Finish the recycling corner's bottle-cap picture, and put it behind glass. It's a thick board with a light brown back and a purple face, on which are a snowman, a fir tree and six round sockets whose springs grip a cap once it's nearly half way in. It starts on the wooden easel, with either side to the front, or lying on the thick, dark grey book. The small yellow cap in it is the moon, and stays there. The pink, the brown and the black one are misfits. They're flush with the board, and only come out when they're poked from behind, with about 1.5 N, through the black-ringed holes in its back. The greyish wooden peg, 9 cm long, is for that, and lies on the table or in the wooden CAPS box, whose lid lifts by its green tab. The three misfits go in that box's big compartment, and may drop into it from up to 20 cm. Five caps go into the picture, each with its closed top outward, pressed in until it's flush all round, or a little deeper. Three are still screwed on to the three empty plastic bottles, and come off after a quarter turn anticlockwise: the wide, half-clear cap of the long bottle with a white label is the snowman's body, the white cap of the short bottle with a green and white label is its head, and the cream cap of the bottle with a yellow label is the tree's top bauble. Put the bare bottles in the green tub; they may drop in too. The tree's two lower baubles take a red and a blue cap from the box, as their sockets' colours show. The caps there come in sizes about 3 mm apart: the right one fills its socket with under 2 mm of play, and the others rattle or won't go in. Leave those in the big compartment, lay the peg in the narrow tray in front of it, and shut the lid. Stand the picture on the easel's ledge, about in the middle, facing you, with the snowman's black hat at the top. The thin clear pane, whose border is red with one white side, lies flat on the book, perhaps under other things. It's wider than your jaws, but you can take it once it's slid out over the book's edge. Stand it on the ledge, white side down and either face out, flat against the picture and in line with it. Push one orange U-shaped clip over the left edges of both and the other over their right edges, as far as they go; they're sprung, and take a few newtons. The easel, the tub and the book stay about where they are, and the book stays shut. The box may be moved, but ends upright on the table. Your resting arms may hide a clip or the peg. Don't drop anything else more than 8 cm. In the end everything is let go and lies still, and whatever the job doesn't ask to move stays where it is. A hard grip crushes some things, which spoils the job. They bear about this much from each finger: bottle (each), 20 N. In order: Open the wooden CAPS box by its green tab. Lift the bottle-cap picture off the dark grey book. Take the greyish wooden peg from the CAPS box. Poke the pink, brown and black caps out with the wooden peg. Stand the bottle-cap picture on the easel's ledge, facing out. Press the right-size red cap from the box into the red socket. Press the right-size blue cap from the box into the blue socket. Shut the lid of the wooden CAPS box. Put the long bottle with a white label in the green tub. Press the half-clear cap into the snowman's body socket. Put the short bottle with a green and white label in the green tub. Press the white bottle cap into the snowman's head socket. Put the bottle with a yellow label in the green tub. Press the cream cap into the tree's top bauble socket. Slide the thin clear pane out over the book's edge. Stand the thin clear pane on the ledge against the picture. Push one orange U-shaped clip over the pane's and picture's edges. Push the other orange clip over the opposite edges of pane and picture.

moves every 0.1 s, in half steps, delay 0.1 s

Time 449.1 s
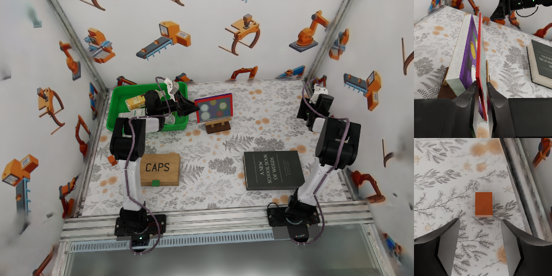C559 R621724427516552584598499482055 L489701416597494523521472406010

L480502493492502500500
L482502491
L476500491
L472500489
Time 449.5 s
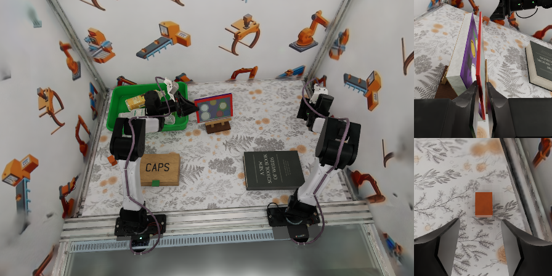C559 R621724427516552584598499482055 L488702416597494524521469407010

L468498489
L468496491
L468492493
L468488493504500500500
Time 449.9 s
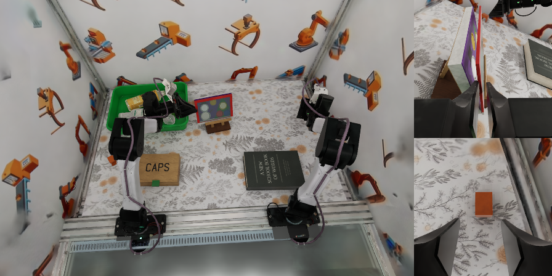C559 R621724427516552584598499482055 L486703415597495524521466408010

L472486491
L484482489506504498500
L492476490508506498500
L494476490510506498500
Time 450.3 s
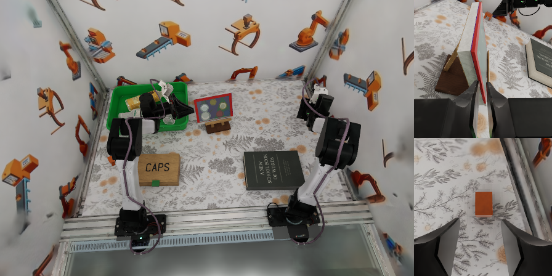C559 R621724427516552584598499482055 L482705415596496526523464410010

L494478490508506500500
L494480492508506500500
L494482492508506500500
L496482492508504500500
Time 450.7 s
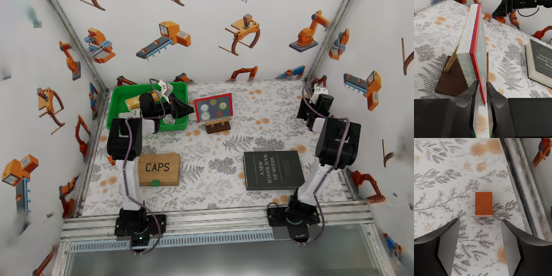C559 R621724427516552584598499482055 L482704415596495526523465409010

L496482492506504500500
L498482494506502500500
L500484496
L500484498
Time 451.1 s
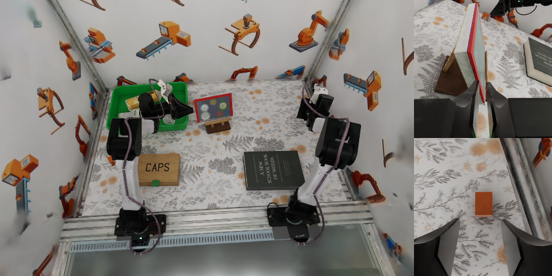C559 R621724427516552584598499482055 L482704414597495524521466408010

L500486498
L500492500
hold
hold
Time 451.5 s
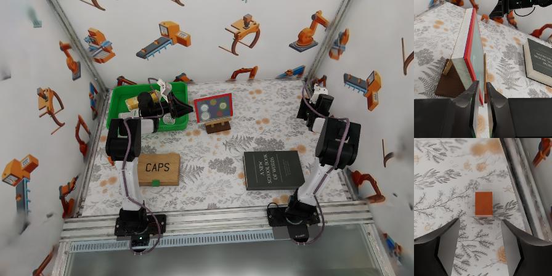C559 R621724427516552584598499482055 L482701414597494524521468408010

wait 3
L482502489498496500500
L465502476496494500500
L435502479488468497540
L412498488486446495540
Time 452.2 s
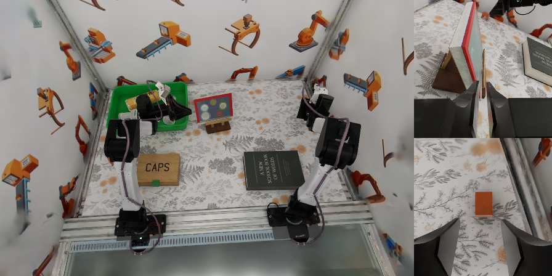C559 R621724427516552584598499482055 L478704411596496527524464410020

L391514481472426499524
L375530478462414502505
L366552462448410508500
L360574452437410513500
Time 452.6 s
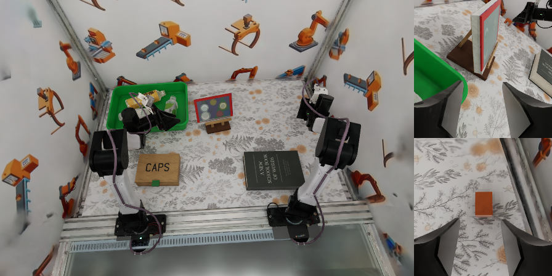C559 R621724427516552584598499482055 L462705403582501557551452428053

L363588436429414519500
L363598424425416523500
L366598410423422528500
L366598400419426530500
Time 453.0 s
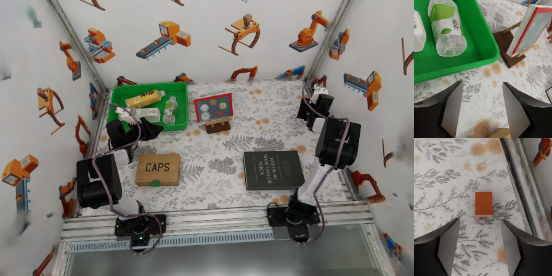C559 R621724427516552584598499482055 L441710393549525584577443472053

L365590396416432532500
L367584390416436534500
L365564396416444536500
L362538404420450540500
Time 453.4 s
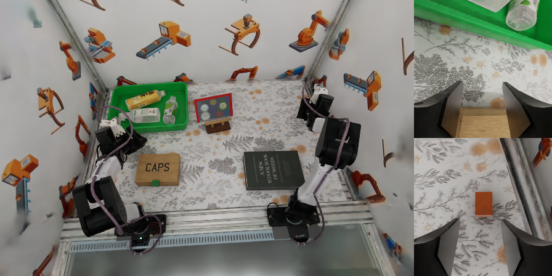C559 R621724427516552584598499482055 L421718379513558581586453520053

L362524414424456541500
L364524416424462539500
L379532438431472529500
L392530459441480521500
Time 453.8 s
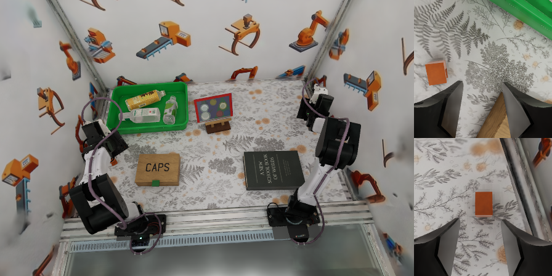C559 R621724427516552584598499482055 L400719370483578560584479551053

L427530473457490514500
L453530478467496511500
L477530481476500507500
L485528487480500503500
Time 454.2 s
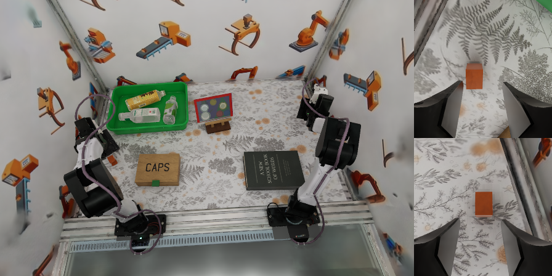C559 R621724427516552584598499482055 L389723368474586544580494559053

L486520491484500503500
L488516493488500501500
L490510496490502502500
L490510496490502502500
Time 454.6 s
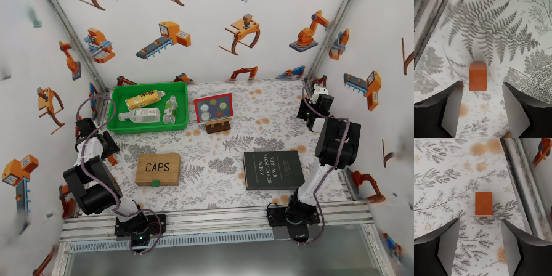C559 R621724427516552584598499482055 L389724367473587541580496559053

L490510496490502502500
L490510496490502502500
L492506498492500502500
L494500498494500502500
hold
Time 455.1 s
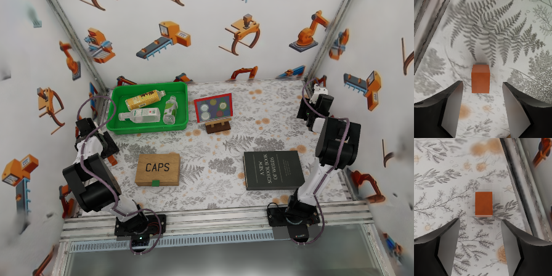C559 R621724427516552584598499482055 L388726367473588539581499559053

L500502496
L504504496
L504504496
hold
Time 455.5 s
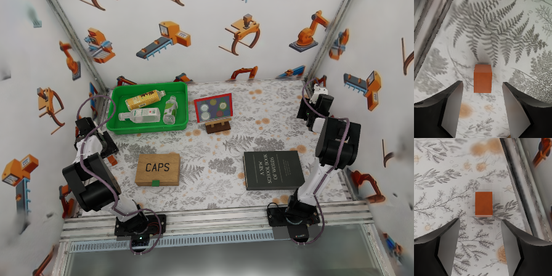C559 R621724427516552584598499482055 L387725366472588538581500559053

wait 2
L502506502502502500500
L502512504502504500500
L502518506502506500500
L500524506502508500500
L500532508504506500500
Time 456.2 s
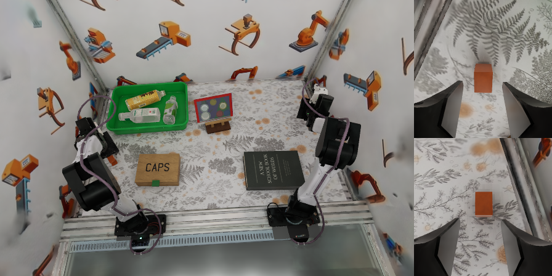C559 R621724427516552584598499482055 L387726366473589537581501558053

L500534508506506500500
L498532510506504500500
L497528512506504500500
L495524514508502500500
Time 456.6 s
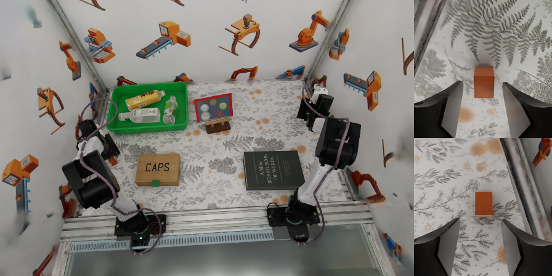C559 R621724427516552584598499482055 L387730366473589536582502557053

L498520510508502498500
L500522508506502498500
L500524508
L502522506506502498500
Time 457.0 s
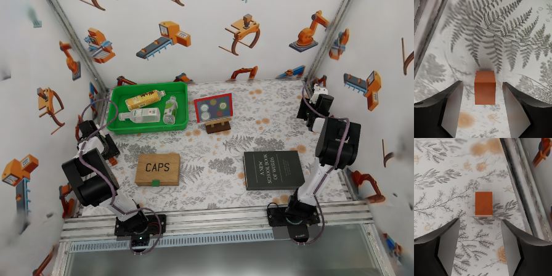C559 R621724427516552584598499482055 L386732367473589536582502557053

L504518506506502498500
L504512506506502498500
L502510508506502498500
L504510506506502498500
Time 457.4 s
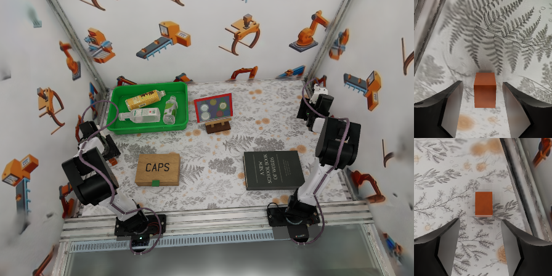C559 R621724427516552584598499482055 L386733367473589536582502557053

L504510506506502498500
L504508506506502498500
L502504506
L500502504
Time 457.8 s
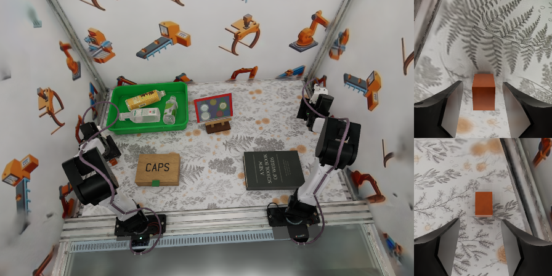C559 R621724427516552584598499482055 L387734367473589538583501556053

hold
hold
hold
L500500500498500500460
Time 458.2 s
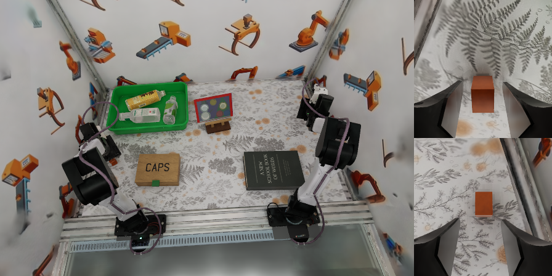C559 R621724427516552584598499482055 L387734367474588539583500556053

L500500498498500500460
L500500498498500500466
L500500498498500500476
L500500498498500500475
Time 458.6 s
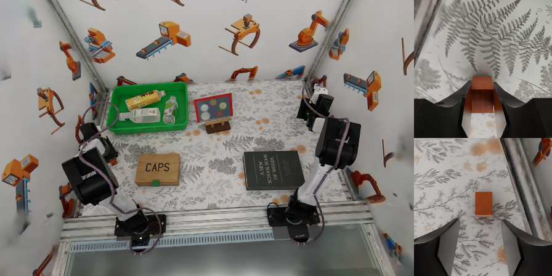C559 R621724427516552584598499482055 L387735367474588539583500556025

L500500498498500500475
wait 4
L504484490494500498490
L511468484492500496490
L524456495490494492490
L534446512494488490490
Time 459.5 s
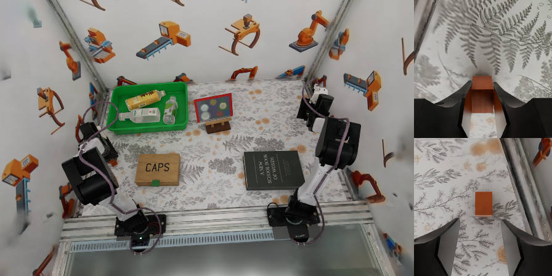C559 R621724427516552584598499482055 L387734366476590536583500556025

L553450530497478488490
L572462539495472486490
L565478527493472486490
L565488521489468487490
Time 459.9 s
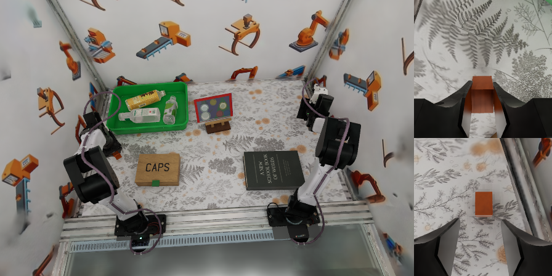C559 R621724427516552584598499482055 L395727373479591535581496559025

L567490521488468489490
L575486529488468491490
L583484532490470494490
L581486528490470496490
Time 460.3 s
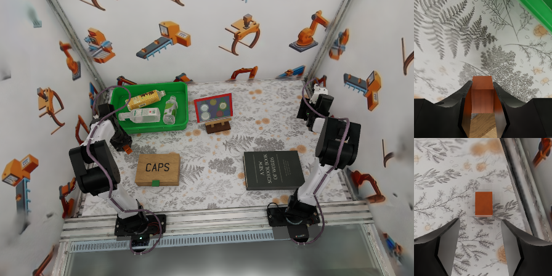C559 R621724427516552584598499482055 L406726379482594528575495566025

L579488524490470498490
L552490510490474500490
L554490508492474502490
L560490509492474504490
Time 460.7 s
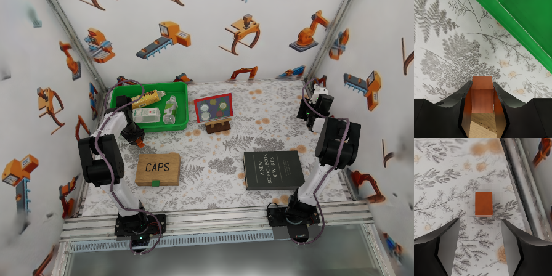C559 R621724427516552584598499482055 L418726385482595524570495572025

L573490515492476504490
L558490509494482504490
L556492503494480506490
L558492499494478508490
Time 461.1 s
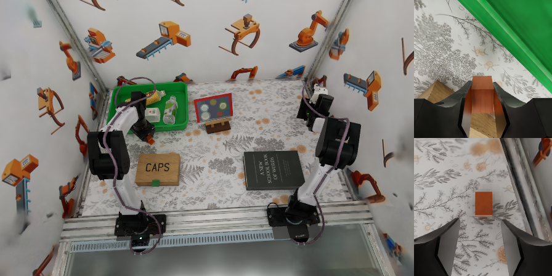C559 R621724427516552584598499482055 L430725388482596521566496575025

L562492505494478508490
L578494502494480508490
L576494496494476510490
L562494491496478510490
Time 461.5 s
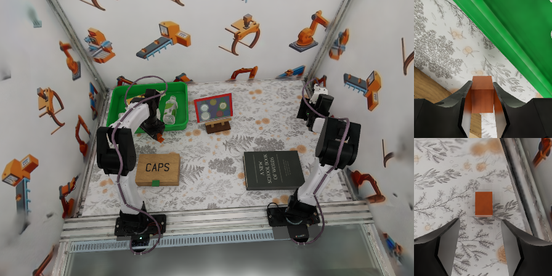C559 R621724427516552584598499482055 L441725391479596519562498578025

L565494487495476512490
L567496485497476514490
L559496487497476514490
L563498479497478516490
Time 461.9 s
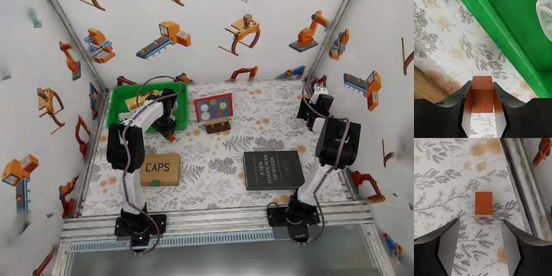C559 R621724427516552584598499482055 L454726392476596517557499582025

L563496475499476516490
L559496475501476518490
L565496471503478518490
L564498469503478518490
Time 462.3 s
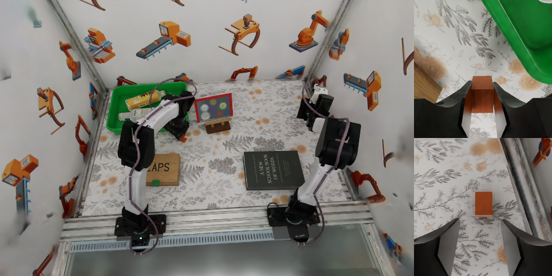C559 R621724427516552584598499482055 L468726391472595517552500585025

L566498467505478518490
L537496472503482518490
L537498472505484516490
L537498472507486516490
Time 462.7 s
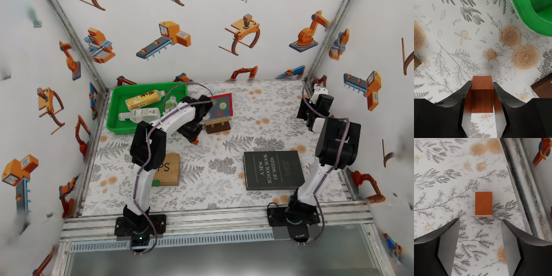C559 R621724427516552584598499482055 L481728388468593518548500588025

L545500474509488516490
L546504468507494516490
L534504468503496516490
L517504471501496516490
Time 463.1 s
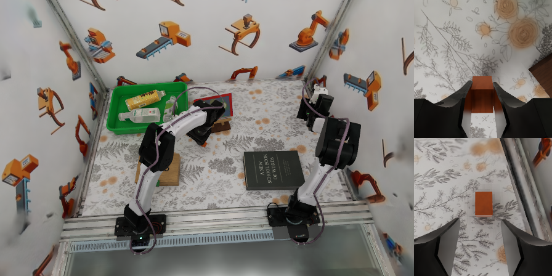C559 R621724427516552584598499482055 L491729385466592521547497588025

L507500478501496516490
L499502484503496514490
L493506486503496514490
L487504487501496512490
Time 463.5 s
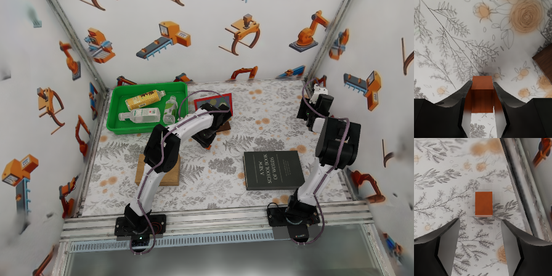C559 R621724427516552584598499482055 L495731383465591522547497588025

L484510489501496512490
L485516487501496512490
L485522487499496512490
L485526487499496512490
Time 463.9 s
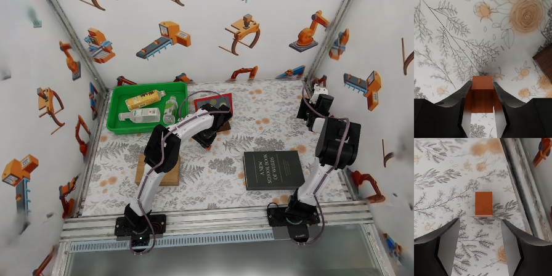C559 R621724427516552584598499482055 L495731383464591522547497588025

L486520489501496512490
L488516491502496510490
L488510491504496510490
L488508491504496510490
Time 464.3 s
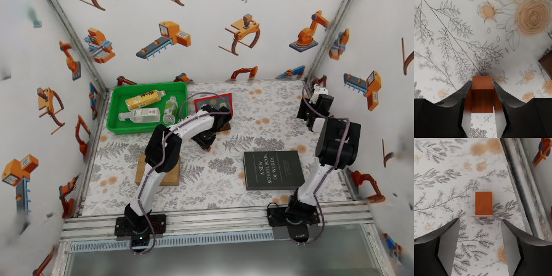C559 R621724427516552584598499482055 L494733382463591521547499588025

L488508491504496510490
L488508491502498510490
L490506492502498508490
L492504494500498506490
L494502496
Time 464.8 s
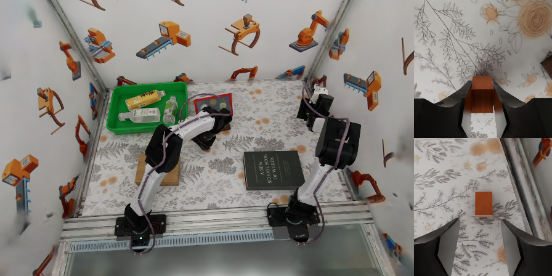C559 R621724427516552584598499482055 L494734382461589522546499589025

L496500498
L496500496
L498496496
L496496496
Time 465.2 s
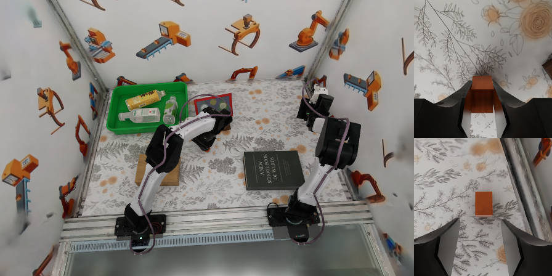C559 R621724427516552584598499482055 L493734382460589522545499589026

L496496496
L498498496
hold
hold
hold
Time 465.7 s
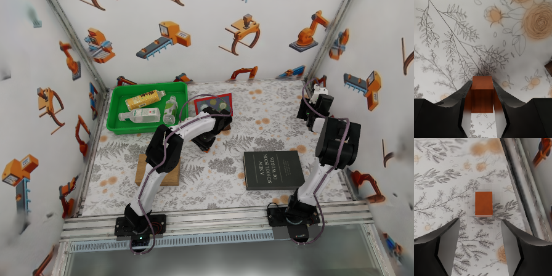C559 R621724427516552584598499482055 L493734381459589521545500589026

hold
hold
L502498502502502498529
L502498502502502498529
L502498502502502498524
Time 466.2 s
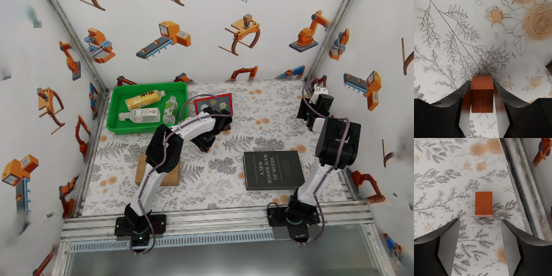C559 R621724427516552584598499482055 L493734381459589521545500589041

L502498502
L502498502
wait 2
L502498502
L504496504
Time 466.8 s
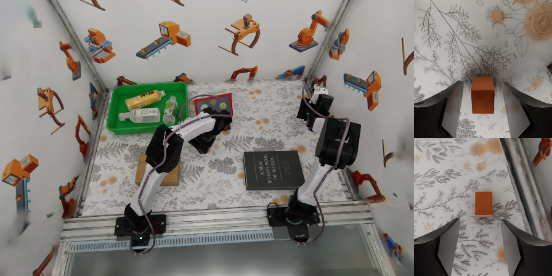C559 R621724427516552584598499482055 L493735381458589520545501589053

L504494504
L504492504
L502492502
L502492502
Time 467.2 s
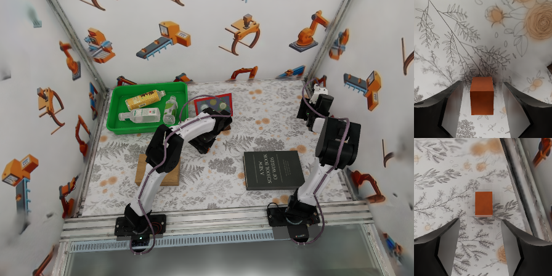C559 R621724427516552584598499482055 L493735381459589521545500589053

L502492502
L502492502
L500492502
L502492502
L500494500
hold
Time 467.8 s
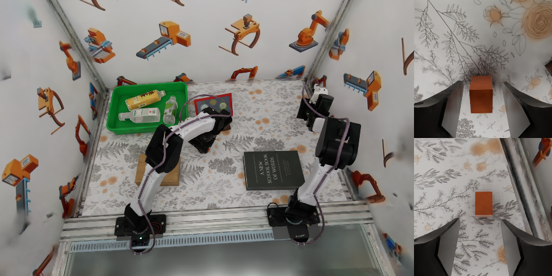C559 R621724427516552584598499482055 L493735381459589522546499589053

hold
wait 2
L504480496498498502500
L508460490
L513446489494510500500
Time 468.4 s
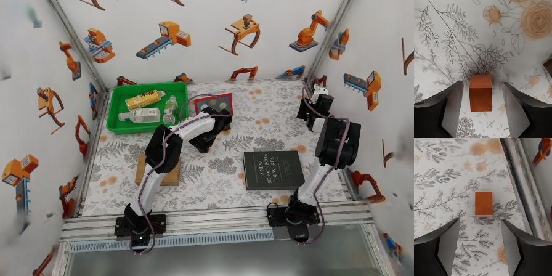C559 R621724427516552584598499482055 L494733382460589522546498589053

L509444482490522502500
L505452486488544501500
L508454494488562497500
L508460492486580495500
